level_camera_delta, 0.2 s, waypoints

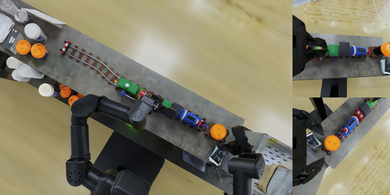R 443 1277 -124, -7 97 25, 96 0 28, 94. L 82 1292 72, 29 95 9, -45 21 -87, 2. Camera 1438, 0 100 8, 100 0 0

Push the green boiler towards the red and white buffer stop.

R500500500500500500501 L487501506500500500499
